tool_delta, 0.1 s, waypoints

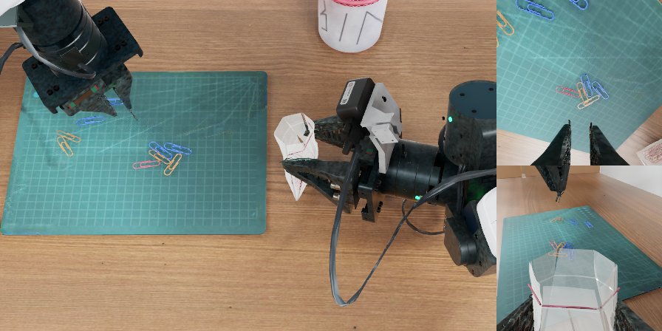R 37 645 390, -92 19 35, 36 2 93, 48. L -157 615 432, 20 98 5, 83 -20 53, 14. Camera 715, -3 87 50, 100 3 0

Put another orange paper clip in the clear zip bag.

R500499500501500500495 L523475495504506485499
